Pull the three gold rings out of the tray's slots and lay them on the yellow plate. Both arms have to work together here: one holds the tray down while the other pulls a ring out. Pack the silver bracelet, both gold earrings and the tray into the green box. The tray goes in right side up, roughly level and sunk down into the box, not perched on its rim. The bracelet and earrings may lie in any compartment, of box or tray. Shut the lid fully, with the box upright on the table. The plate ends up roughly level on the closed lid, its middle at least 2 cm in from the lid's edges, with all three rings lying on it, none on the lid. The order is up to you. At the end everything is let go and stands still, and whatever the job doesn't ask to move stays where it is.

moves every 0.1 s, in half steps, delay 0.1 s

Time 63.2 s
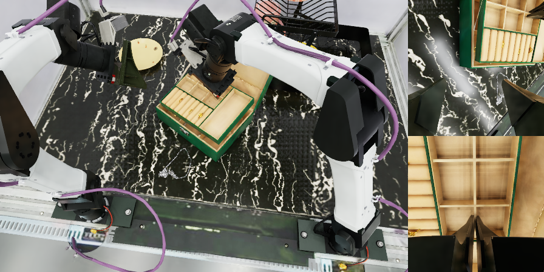C561 R507649362482593531564487576002 L456637365571564531568450446076

R485512496
R484508500
R488502501
R490500503
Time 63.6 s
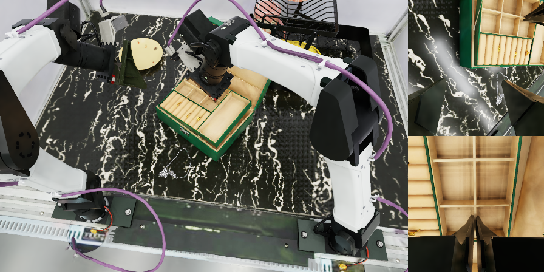C561 R505651362483594530564487576002 L456637365571564531568450446076

R494498501
R494498501
R494498501
R494500501
R494498501
R494500501
R494500501
R494500501
R494500501
R494500501
R494500501
R494500501
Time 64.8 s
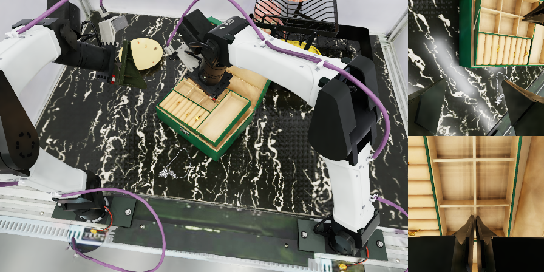C561 R505651362483594530564487576002 L456637365571564531568450446076

R494500501
R494500501
R496500500
R496500500
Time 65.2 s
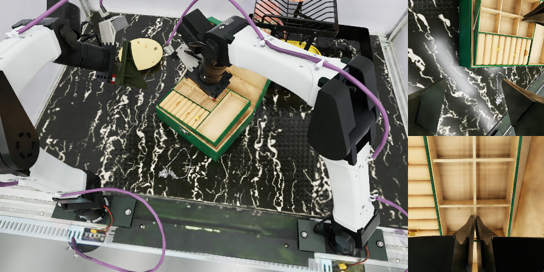C561 R505651362483594530564487576002 L456637365571564531568450446076

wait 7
R498506500
R498512500
R498518500
R500524500500500504498
R500526500
R504528496
R504524496498498504498
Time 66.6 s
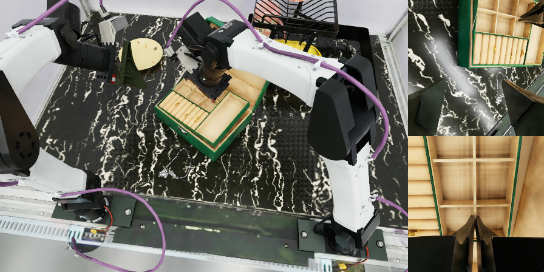C561 R505653362483594531564487576002 L456637365571564531568450446076

R504520496
R506518495497498508498
R506516495497498512498
R506514495497498512498
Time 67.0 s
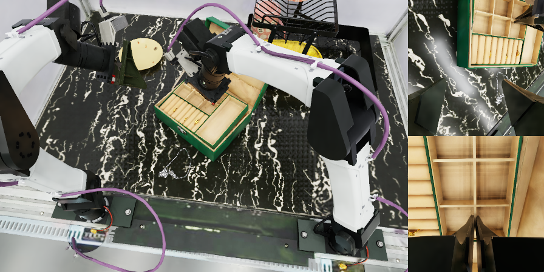C561 R504657362482593531564488576002 L456637365571564531568450446076

R508512495498498514498
R510514497497498512498
R509512495497498512498
R511514495495496513498
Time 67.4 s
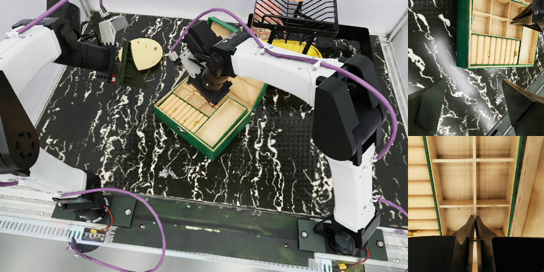C561 R504659362476592530565492575002 L456637365571564531568450446076

R514516496497496512498
R513514494497496510498
R513512494499498508498
R515512494499498508498
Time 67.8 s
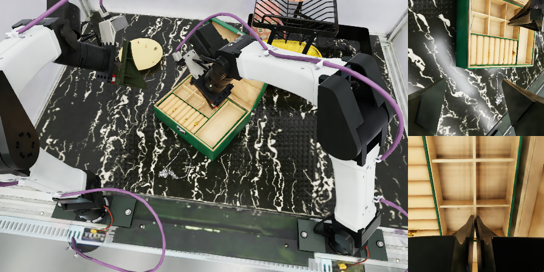C561 R504661362470591528566498576002 L456637365571564531568450446076

R515510494
R517508494
R517506494
R517506494
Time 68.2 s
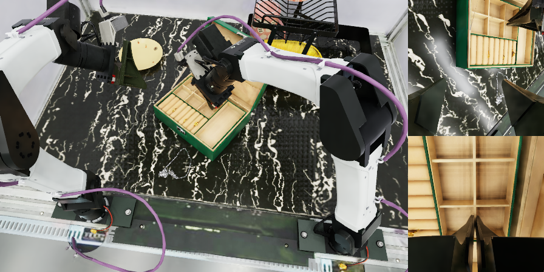C561 R504661362468590529566500576002 L456637365571564531568450446076

R517506494
R517506494
R517506494
R517506494
R517506494
R515506494
R513506492
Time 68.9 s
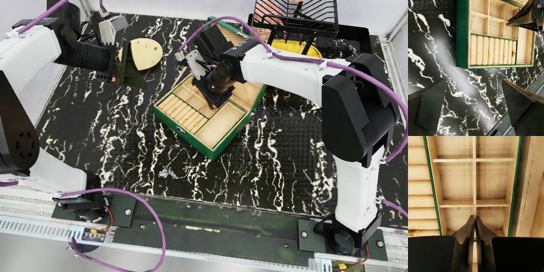C561 R504661362466589530565500576003 L456637365571564531568450446076

R511508491495496494498
R513506490495496494498
R513506490495496494498
R511506491495496494498
R511506491495496494498
R513506490495496494498
R513508490495496494498
R513508490495496494498
R511506491495496494498
R511506491495496494498
R513506490495496494498
R513508490495496494498
R513506490495496494498
R511506491495496494498
R511506491495496494518
R513506490495496494518
R513506490495498494516
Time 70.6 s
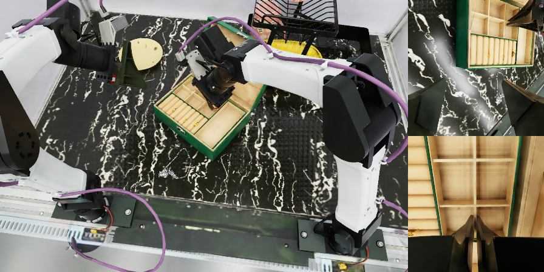C561 R504661362465589529565500576011 L456637365571564531568450446076

R513506490495498494500
R513506492495498494500
R511504493497498494500
R511504495497500494500
R511504495497500494500
R513504494497500494500
R513504494497500494500
R513504494497500494500
R513486492495500494500
R511470493495500494500
R511444493497500494500
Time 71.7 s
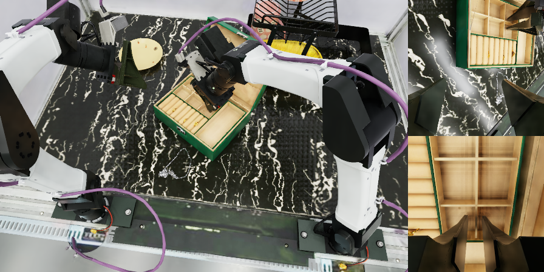C561 R504662362466589528564500577019 L456637365571564531568450446076

R511418495
R508414495498508500500
R509418489498516504500
R509432469498540516500 L506502497497500506500
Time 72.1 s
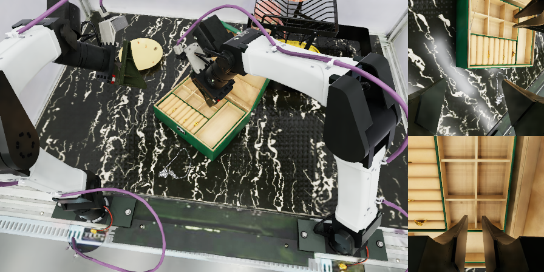C561 R503655362466589528565501576019 L456637365571564531568450446076

R503438453497564527500 L512504497496502515500
R500446446498586536500 L535510488488508540490
R488452449499600542500 L553514484481512561490
R483462460501608546494 L568520478477516581477
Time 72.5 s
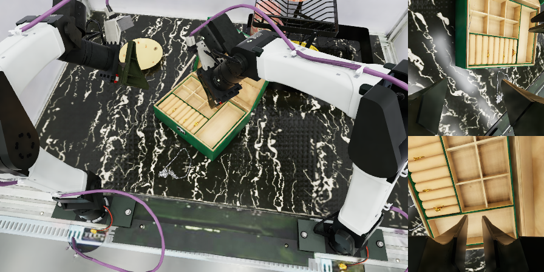C561 R504648353464586537584512553019 L462637364565572525570457443067

R484468470501614546494 L566528474473512596483
R492474479499620546492 L548536477475506599472
R494474485499622548500 L534536480477502597483
R503478490497622549495 L511536487484498586472
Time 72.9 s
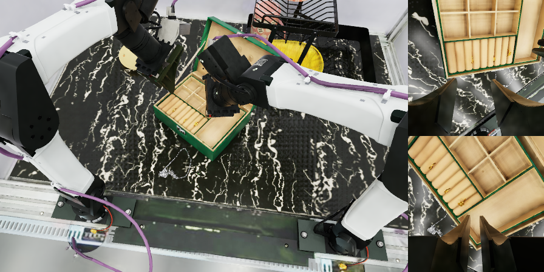C561 R501646346470581551595530508011 L480640362535593508572479434035

R509482491497624547500 L497530492488496574483
R516488496495618545500 L481538492494494555484
R522494498495612543500 L475542493498494538495
R532504498494598533494 L473540493501494526500
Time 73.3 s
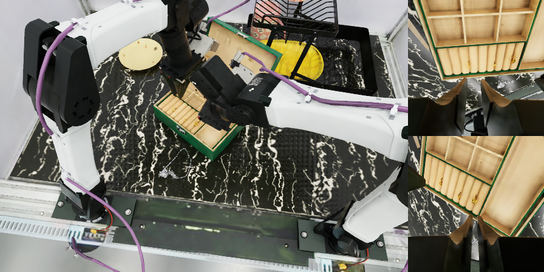C561 R499646343479578559582547467006 L484645362511599503574494433017

R538508500493584527494 L475538495502494518500
R534518502496562517500 L479534494502496516500
R534532502499546508500 L484526498501496512500
R530536503500530500500 L486518500503496512500
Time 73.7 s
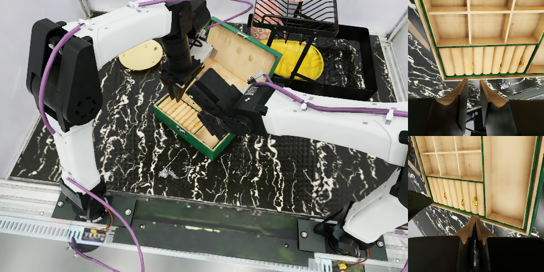C561 R501648343488579561555556438000 L482648361506600503576497434015

R523534505504520498500 L486516498501496510500
R515520508506514495500 L485516496501498510500
R513512509506510495500 L485516496499498510500
R513508509505510493500 L485516494499498512500
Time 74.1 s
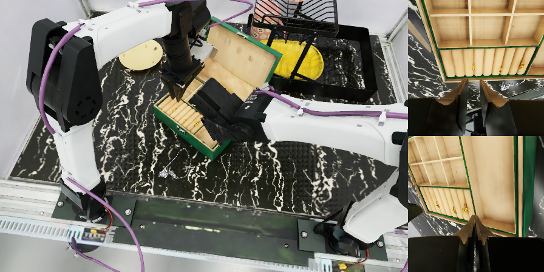C561 R502652342490579560551556435000 L482648362507600504576497435015

R515508506505508491500 L485516494499498512500
R517510506505508489500 L485516494501498512500
R517510506505508489500 L485514494501498512500
R519510504503508490500 L485514494501498510500
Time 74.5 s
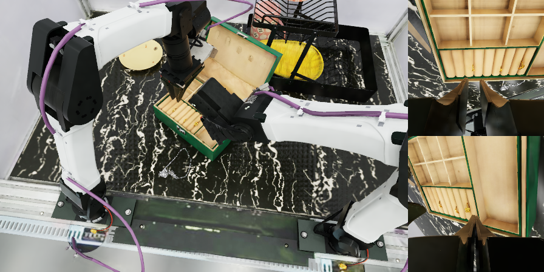C561 R502651343489578561549558435000 L482649362507600504576497435015

R519510504503506488500 L483514494501498510500
R519512504503506488500 L483514494499498510500
R519512504503506488500 L485512494501498510500
R519510504503506488500 L485512494501498512500
R519512504503506488500 L485512494501498512500
R519512504503506488500 L485512494501498512500
R519512504503506488500 L485512494501498510500
R519512504503506488500 L485512494499498510500
R519512504503506488500 L483512494501498510500
R516512502503506490500 L483512494501498510500
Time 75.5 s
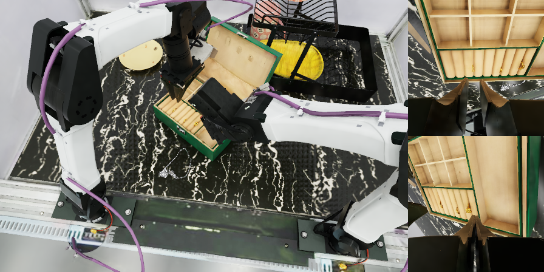C561 R502651343490578562549558435000 L482649362506600504576497435015

R514512500501504490500 L485512494501498512500
R512510499499504492500 L485512494501498512500
R510508497499502494500 L485512494501498512500
R508508497 L483512496501498510500
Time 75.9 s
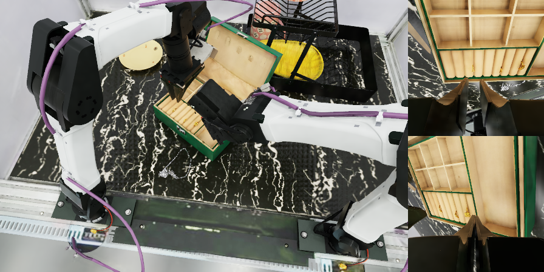C561 R503652344493577563550558435000 L482649362506600504576497435015

R506506497 L483512496501498510500
R506506497 L485510496499498508500
R506506497 L489508495501498508500
R506506497 L489508495501498508500
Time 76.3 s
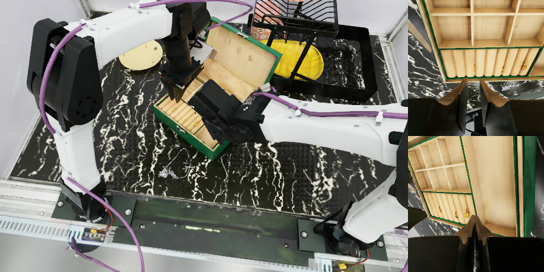C561 R504652344493577563550558435000 L481649362505600504576499435015

R506506497 L491508495501498508500
R500518496 L489518491501498506500
R493530495 L488528487499498506500
R491542495 L488534487499498506500
R492544497 L491532491
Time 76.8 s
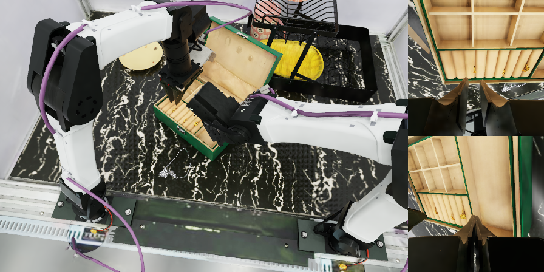C561 R504654343495578563551556435000 L481652361504600502576499435015

R492534503 L496526496
R491522507503502506500 L496524498504500504500
R489514509503502508500 L496518500504500504500
R489512507503502508500 L496516498504500504500
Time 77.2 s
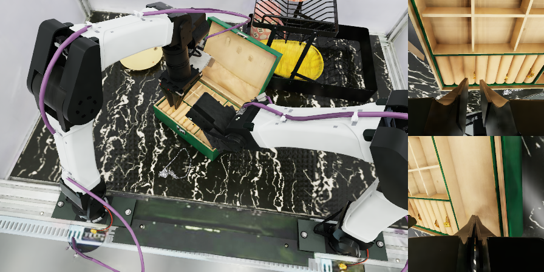C561 R504661342497579561552554434000 L480655360504600502577499436015

R491514507503502506500 L494514497
R492516505 L494514497503500506500
R496516502 L494512497503500506500
R498516500 L494510497
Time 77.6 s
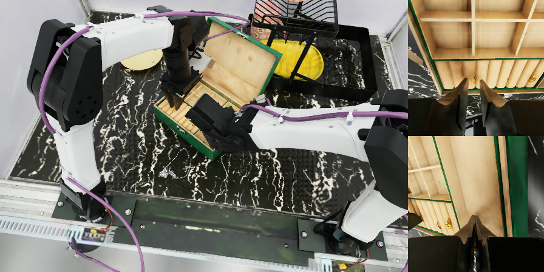C561 R503661343495578563550556434000 L480657360504600503577499436015

R500516498 L493510495
R502516498 L493510493
R502516496 L493508493
R504516496 L491508493501500506500
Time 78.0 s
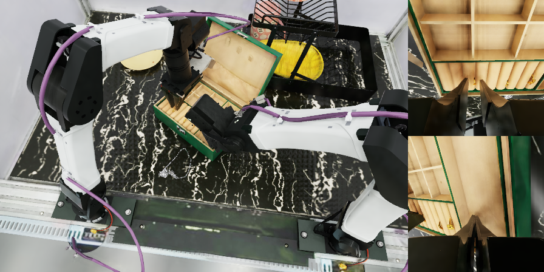C561 R502661343495577564549557434000 L481657361504600503576499436015

R504516496 L491506495
R504516496 L494504497
R504516496 L494504497
R504516496 L494504497
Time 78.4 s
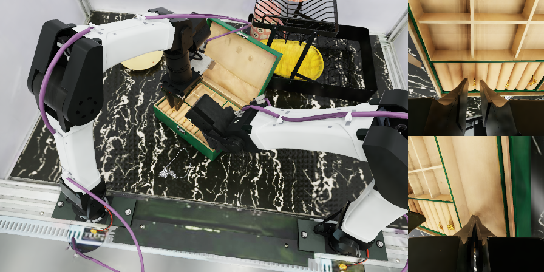C561 R502661343495577564549558435000 L481658360503600504576500435015

R504514496 L494504497
R503514494 L494504497
R503514494 L494504497
R503514494 L491500495
R503514494 L491498493
R503514494 L489498491
R505514493 L489498491
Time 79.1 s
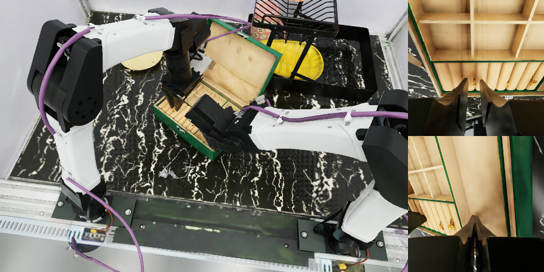C561 R502661344494577564548558435000 L481658360503600504576500435015

R503514494 L489498491
R503514494 L489498491
R503514494 L489498491
R505514493 L489498491
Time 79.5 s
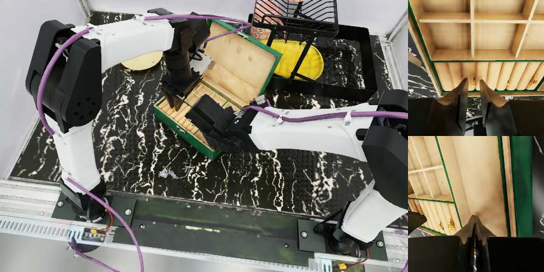C561 R502661344494577564548558435000 L480657360503600505576501436015

R503514494 L491498493
R505514493 L493500495
R505514493 L495502494
R505514493 L495502494
R505514493 L495504494
R505514493 L495504494498500502485
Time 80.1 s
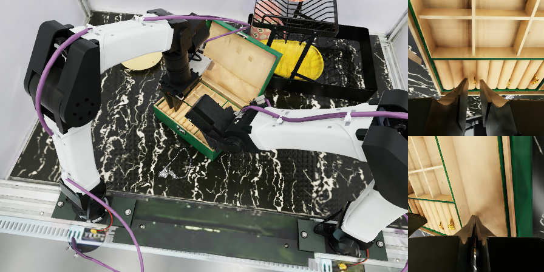C561 R502661344494577564548558435000 L480657360503600505577501436015

R505514493 L495504494498500502485
R503514494 L496504496498500502491
R505514493 L496504498
R505514493 L496504498
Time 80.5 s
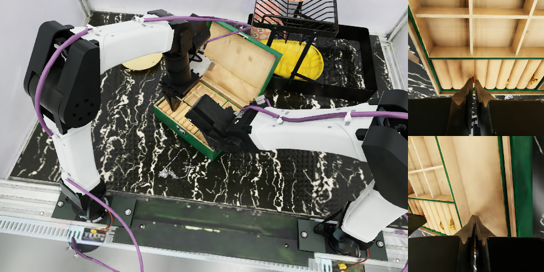C561 R502661344494576564548558435000 L480658359503600505576501436003

R505514493 L496504498
R505514493 L496504498
R505514493 L496504496
R505514493 L498504496
R505514493 L498504496
R505514493 L498504498
R505514493 L496504498
R505514493 L496504498
R505514493 L498504496
R505514493 L498504496
R505514493 L498494496
R505514493 L496486498
R505514493 L496472498
R505514493 L498462500
R505514493 L498434500
R505514493 L496410502500500502498
R505514493496498496500 L479402525516498498498
R505514493496498496500 L459406543528496499498
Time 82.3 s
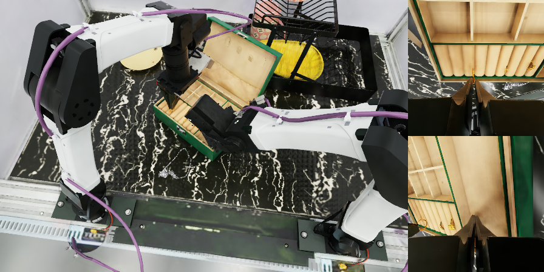C561 R502661344494576564548559435000 L479650359500600503577502436003

R505514493496498496500 L419426582542494501498
R505514493496498496500 L391438621553494506498
R505514493496498496500 L383462656556496514498
R505514493496498496500 L387484676555498524498
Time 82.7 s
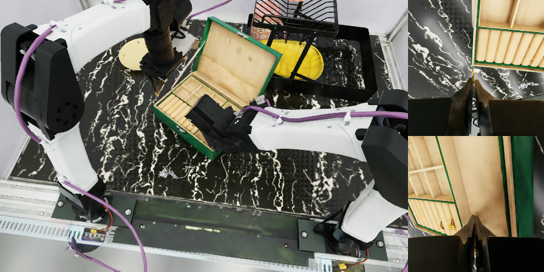C561 R502661344494576564548559435000 L464642370496598520580515442003

R505514493496498496500 L408500687550502533498
R505514493495498494500 L422512696544504537498
R507514493495498494500 L438512698539504540498
R505514493495498494500 L446504695537502542498
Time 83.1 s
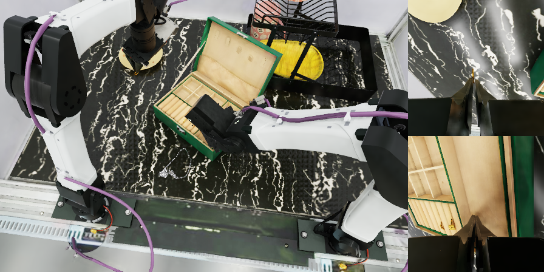C561 R502661344494576564548559435000 L450649391479592533576537446003

R505514493495498494500 L456500678533500543498
R505514493496498496500 L462502661529498543498
R507514493495498494500 L468512630523498540498
R507514493495498494500 L472520610518496536498
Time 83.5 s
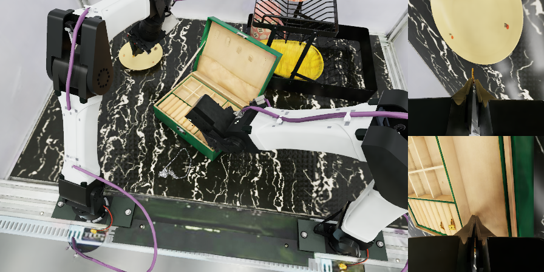C561 R502661344494576564548559435000 L446654411463584540567553449003

R507514493495498494500 L477524577515496524498
R507514493495498494500 L482524556516498516498
R507514493495498494500 L488520538515498508498
R505514493495498494500 L492518535517498504498
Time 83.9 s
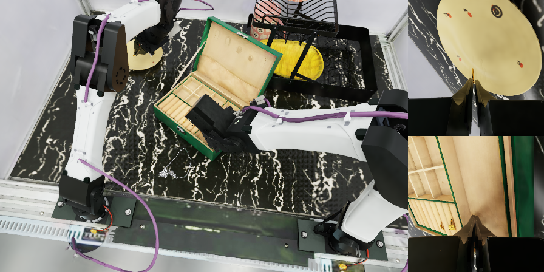C561 R502661344494576564548559435000 L444662419453579540560562449003

R507514493495498494500 L493518531514498502498
R507514493495498494500 L495518527512500501498
R507514493495498494500 L495514525510500501498
R507514491495498494500 L495506525510500501498
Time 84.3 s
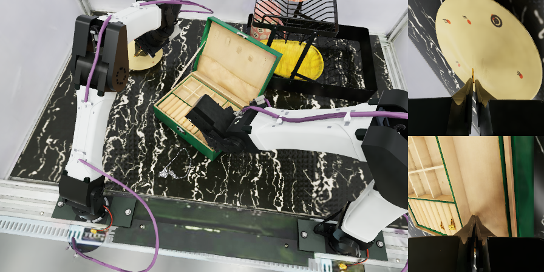C561 R502661344494576564548559435000 L443666420452577542559564451003

R505514493495498494500 L495498525510500501514
R507514493495498494500 L495498525510498501506
R507514493495498494500 L494498521508498501500
R507514493495498494500 L494498521508498501500
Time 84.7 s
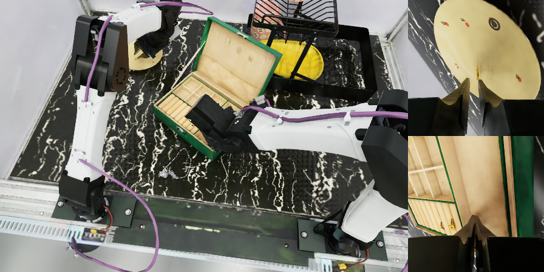C561 R502661344494576564548559435000 L443666420453577543559564451007

R507514493495498494500 L494498521508498501500
R507514493495498494500 L494498521508498501500
R507514493495498494500 L494498521508498501500
R507514493495498494500 L494498521508498501520
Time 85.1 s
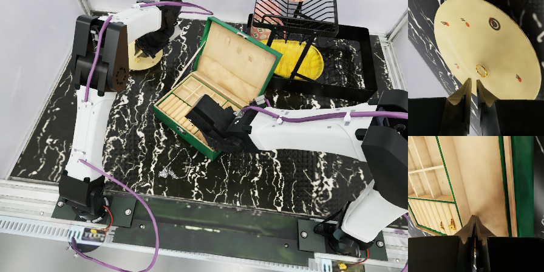C561 R502661344494576564548559435000 L443666420453577543559564451007

R507514493495498494500 L494498521508498501520
R507514493495498494500 L494498521508500501515
R507514493496498496500 L496494519506500499500
R507514491495498494500 L498488514506500499500
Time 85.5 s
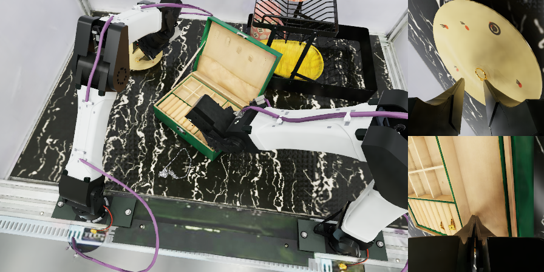C561 R502661344494576564548559435000 L443667421452576544559565452026

R507514493495498494500 L499488512
R507514491495498494500 L501488512
R507514491495498494500 L507470507
R507514491495498494500 L510452503
R507514491495498494500 L519416490504500496500
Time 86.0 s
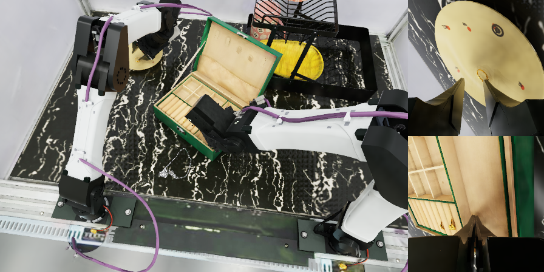C561 R502661344494576565548559435000 L443667421452576544559565453026

R507514491495498494500 L529386475503500492500
R507514491495498494500 L543364431503496472500
R507514491495498494500 L554350391505494451500
R507514491495498494500 L574352353505494435500
